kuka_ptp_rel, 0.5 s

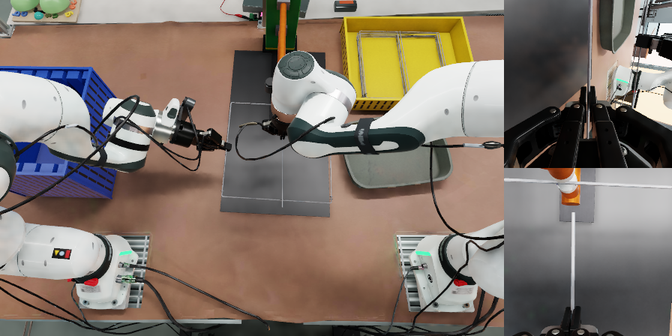R joints 33 15 23 -115 -10 131 64, 352 -34 199, 5 1 -100, -4 -100 -1, 4. L joints -4 6 -24 -148 -95 126 58, 328 139 172, -12 -88 -47, -3 -47 88, 6. Camera -48 32 1041, 33 3 -94, 0 -100 -3

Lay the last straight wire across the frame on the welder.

R: PTP_REL {A1 0.57, A2 0.08, A3 -0.62, A4 0.03, A5 0.07, A6 0.10, A7 0.13}
R: GRIP(0.1)
L: PTP_REL {A1 0.00, A2 0.00, A3 0.00, A4 0.00, A5 -0.01, A6 -0.05, A7 0.00}
L: GRIP(0.0)
